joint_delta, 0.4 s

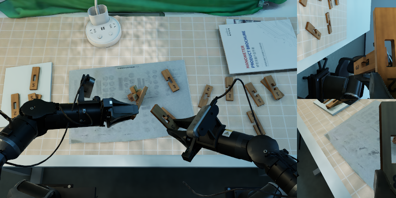R joints 33 54 -27 69 30 -72, 173 -65 203, 37 79 -50, 85 -50 -17, 24. L joints -21 66 -36 -86 57 25, 199 46 246, 19 -93 -30, 2 -31 95, 24. Camera -21 -4 855, 38 1 -92, 2 -100 0

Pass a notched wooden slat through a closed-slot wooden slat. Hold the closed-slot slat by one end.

R505508490508498502476 L498497501501503497476
